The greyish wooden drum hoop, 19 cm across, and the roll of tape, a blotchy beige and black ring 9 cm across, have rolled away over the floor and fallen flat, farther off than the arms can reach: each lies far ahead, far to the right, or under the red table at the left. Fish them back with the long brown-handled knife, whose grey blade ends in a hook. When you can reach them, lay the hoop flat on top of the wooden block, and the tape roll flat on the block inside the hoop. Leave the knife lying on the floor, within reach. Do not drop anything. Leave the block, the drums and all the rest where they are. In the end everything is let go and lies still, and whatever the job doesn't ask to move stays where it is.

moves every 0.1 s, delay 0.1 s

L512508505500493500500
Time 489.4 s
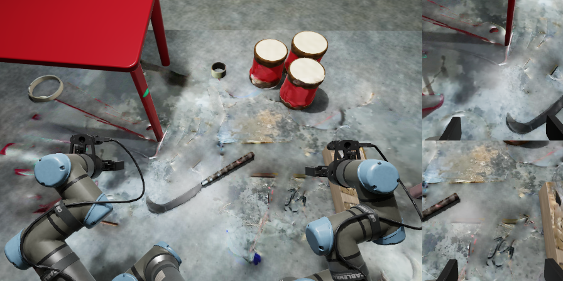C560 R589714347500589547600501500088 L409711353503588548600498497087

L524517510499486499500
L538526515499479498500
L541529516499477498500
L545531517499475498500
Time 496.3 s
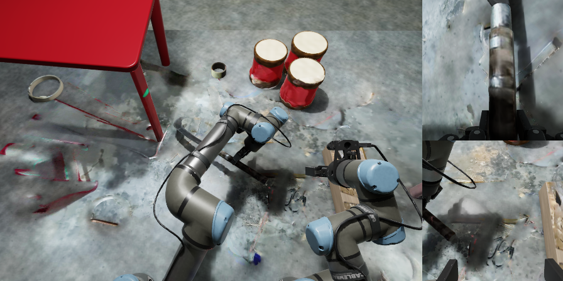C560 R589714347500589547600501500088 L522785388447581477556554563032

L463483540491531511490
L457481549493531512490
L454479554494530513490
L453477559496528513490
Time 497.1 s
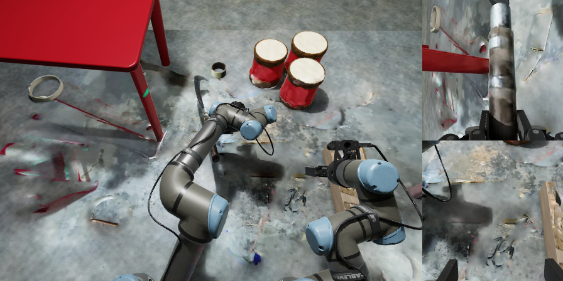C560 R589714347500589547600501500088 L491771427420557518559581503032

L466479559497517512490
L471480558496516511490
L473484557496516511490
L477484556494516511490
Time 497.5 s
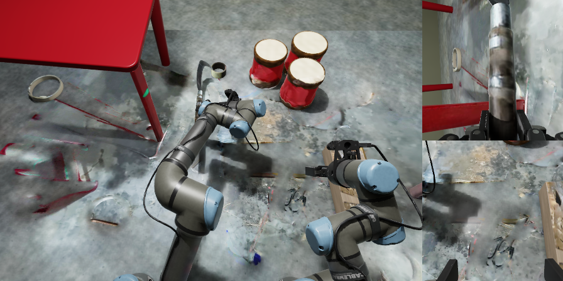C560 R589714347500589547600501500088 L480763448419547534546588488032

L479484555494515512490
L484487546494512510490
L487490538496510508490
L493494521498505504490
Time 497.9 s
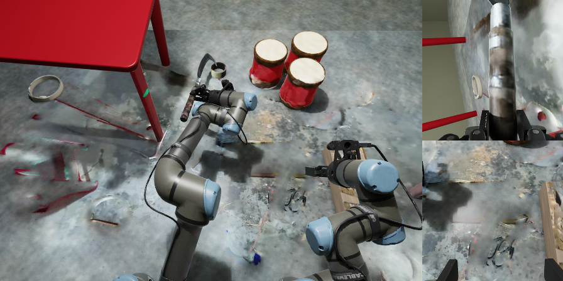C560 R589714347500589547600501500088 L473758467420539546530592474032

L496498509
hold
hold
hold
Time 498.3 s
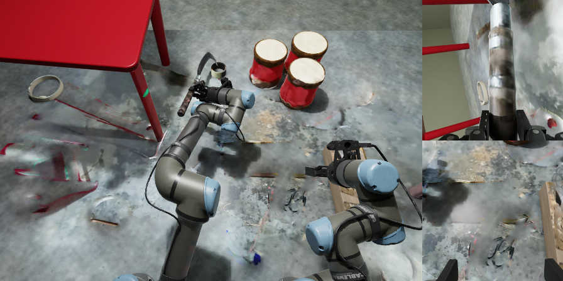C560 R589714347500589547600501500088 L472757470420538548527592472032

hold
L501509500
L502520500
L503528500
L504529500
L503528499
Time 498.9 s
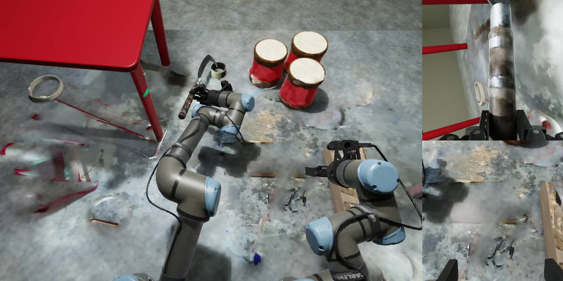C560 R589714347500589547600501500088 L473763470420537548527592473032

L503529497
L501519487
L499509477
L496498469499500501490
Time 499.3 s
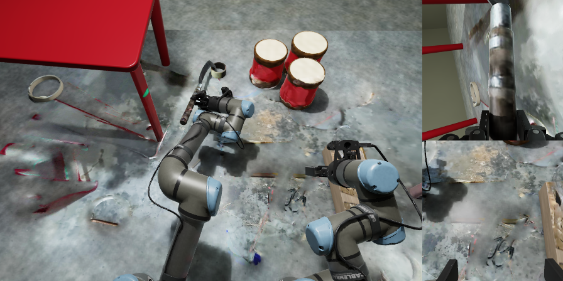C560 R589714347500589547600501500088 L473772469420537547527592473032

L496492468499500500490
L495490459498500501490
L495490451498500500490
L495488443497499501490
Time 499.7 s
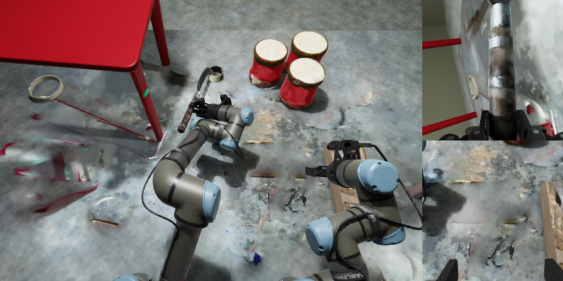C560 R589714347500589547600501500088 L471771454420538546526592470032

L494487442
L494487440497499501490
L494487440497500501490
L494486440496499501490
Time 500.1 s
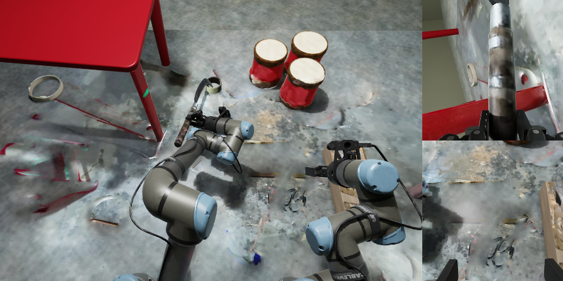C560 R589714347500589547600501500088 L468768433419539544526591467032

L494486441496499500490
L494486441496499500490
L494486441496500501490
L494486440496500501490
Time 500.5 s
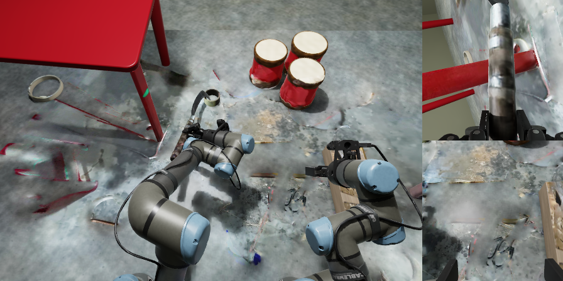C560 R589714347500589547600501500088 L466763414418540541525590463032

L494486440496499501490
L494486440496499500490
L494487441496499501490
L494487441495499501490
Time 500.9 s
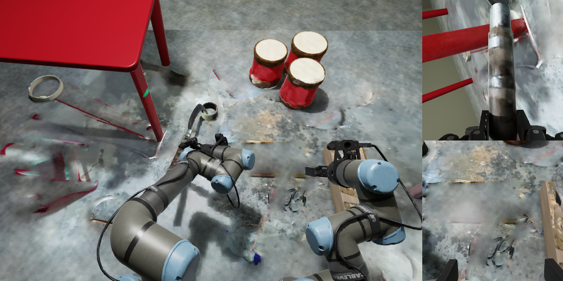C560 R589714347500589547600501500088 L463758390417541538524588458032

L494487441495499501490
L494487440496499500490
L494487440496499500490
L494488446496499501490
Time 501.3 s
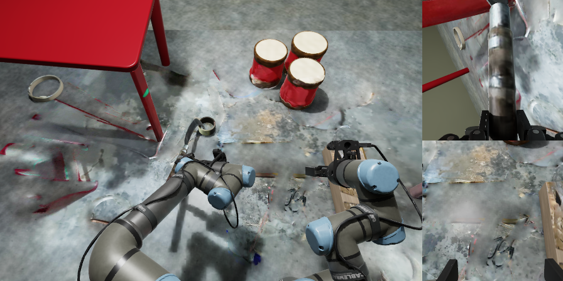C560 R589714347500589547600501500088 L461754368416542535524585454032

L494490452496500501490
L496491469
L498490481
L500484497
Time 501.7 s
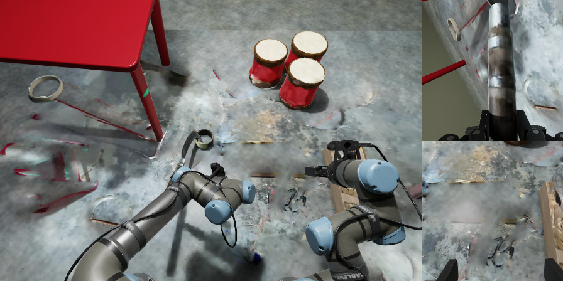C560 R589714347500589547600501500088 L459750353416543533523584450032

L501479504501500499490
L500472501504500499490
L498468492507499499490
L499477491506500499490
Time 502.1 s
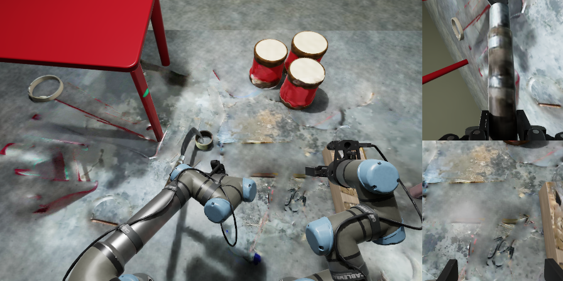C560 R589714347500589547600501500088 L459742353416543534524585453032

L500489496
hold
hold
hold
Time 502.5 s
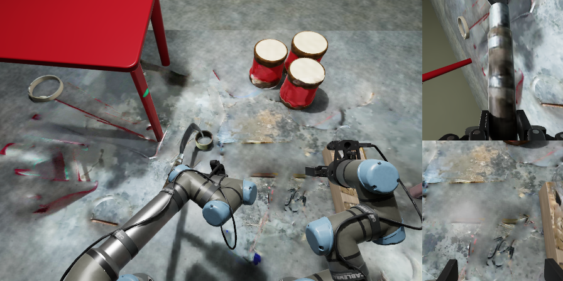C560 R589714347500589547600501500088 L458738351417542536525586456032

L486497493498498500490
L472495487497497501490
L452492480496495501490
L443491478495494501490
L433490479495493500490
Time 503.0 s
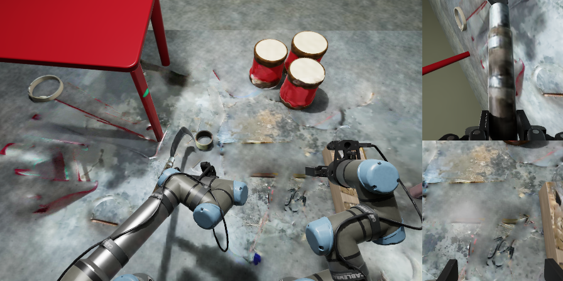C560 R589714347500589547600501500088 L447736346415542531526585454032

L430492482495493500490
L427495492496492500490
L426498500496491501490
L427502511497491501490
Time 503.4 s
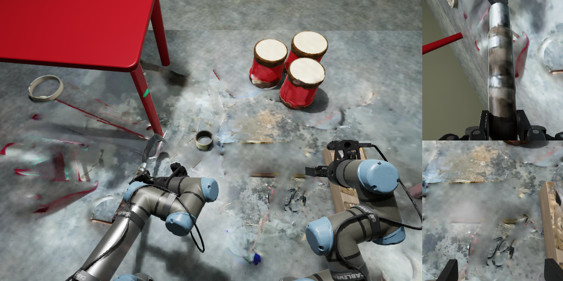C560 R589714347500589547600501500088 L422734342412544520530582452032

L429505516498492500490
L431508525500492500490
L433510529501492500490
L435512533502493500490
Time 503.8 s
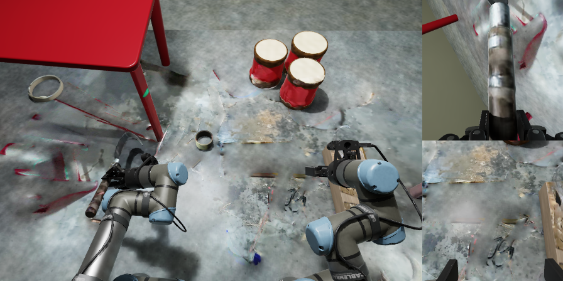C560 R589714347500589547600501500088 L396735348411544510535582454032

L437513535503493500490
L438515538504494500490
L439515540504493501490
L440515541505494501490
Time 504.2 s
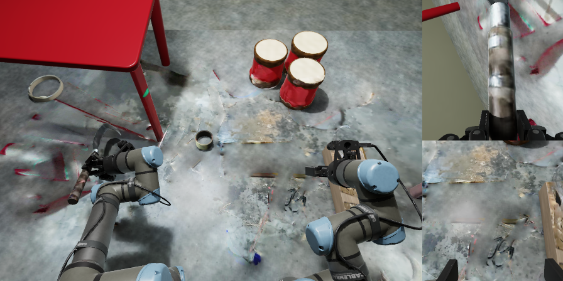C560 R589714347500589547600501500088 L373740362410543504538584461032

L440515542506494501490
L441515542507495501490
L441516542507495501490
L441516543507496502490
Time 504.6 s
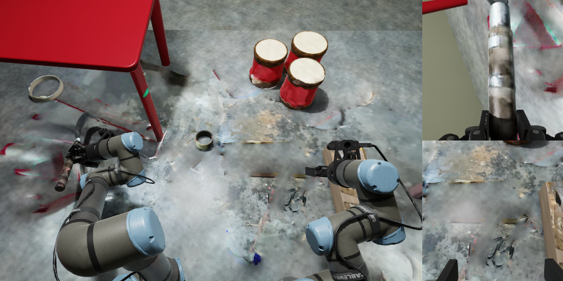C560 R589714347500589547600501500088 L352745377409542501539587470032

L440516543508496502490
L441515543508496502490
L441515543508495501490
L441515543507495502490
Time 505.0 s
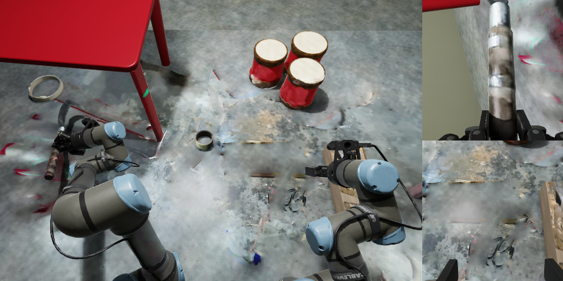C560 R589714347500589547600501500088 L331751393408539500539590481032

L440515542506495502490
L441514542505495502490
L440513542504494501490
L441512543503494500490
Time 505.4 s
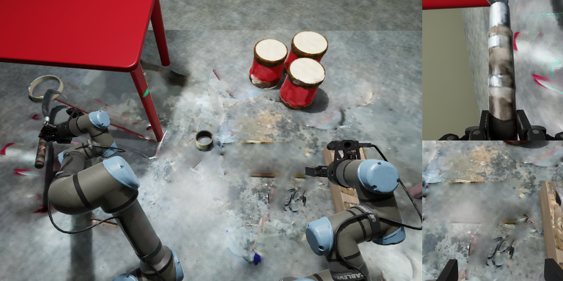C560 R589714347500589547600501500088 L309755409407537497537592490032

L440511543502493500490
L444510540501493500490
L447509538500493500490
L459507528499495500490
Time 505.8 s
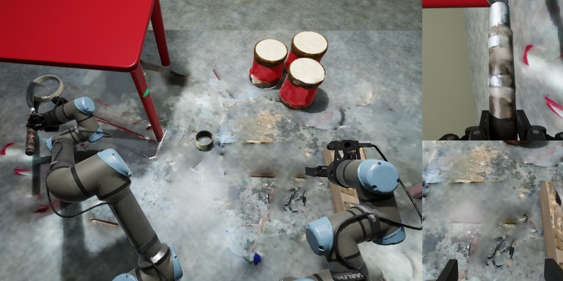C560 R589714347500589547600501500088 L289759424408537490538592495032

L468506523499496500490
L484504511
L492502505
L499502499
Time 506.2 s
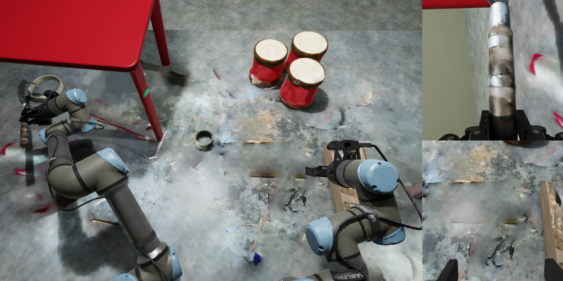C560 R589714347500589547600501500088 L279760432408537486538592496032

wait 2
L499510499
L499520499
L500528500
L500529500
